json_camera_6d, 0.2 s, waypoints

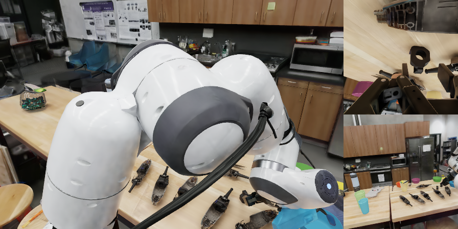R 282 286 800, -15 39 91, -94 24 -26, 47. Camera 676, -4 -90 -43
{"arm": {"position": [0.282, 0.286, 0.800], "rotation": [0.316, 0.889, -0.332, -0.936, 0.236, -0.260], "gripper": 0.047}}

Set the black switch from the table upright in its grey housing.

{"arm": {"position": [0.282, 0.275, 0.801], "rotation": [0.480, 0.805, -0.347, -0.841, 0.310, -0.444], "gripper": 0.046}}
